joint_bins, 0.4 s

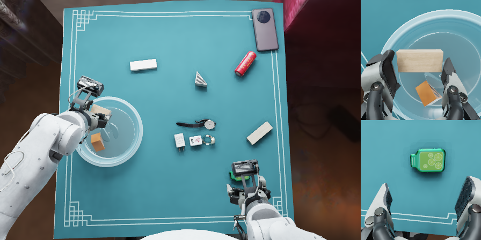R joints -110 -36 48 -133 -60 53 42, 173 -185 76, 42 5 -91, 12 -99 0, 92. L joints 71 -45 -53 -95 45 5 -52, 406 262 65, 37 -16 -91, -40 -92 0, 60. Camera 237 11 992, 15 -1 -99, -2 -100 0

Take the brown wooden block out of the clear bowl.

128 128 128 128 128 128 128 198 92 103 134 173 132 111 121 42
